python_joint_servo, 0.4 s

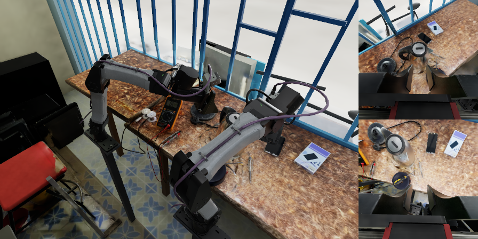R joints -13 70 85 -65 -19 -21, 280 -339 289, 66 19 -73, 26 -96 -1, 43. L joints -60 105 95 -14 -22 -9, 319 -118 273, 75 -55 -37, -59 -81 0, 38. Camera -278 -458 853, 54 48 -70, 67 -75 0
right.servo_j([-0.229, 1.221, 1.480, -1.139, -0.336, -0.366])
right.gripper.move(0.043)
left.servo_j([-1.051, 1.832, 1.664, -0.246, -0.387, -0.164])
left.gripper.move(0.038)

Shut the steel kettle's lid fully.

finish()
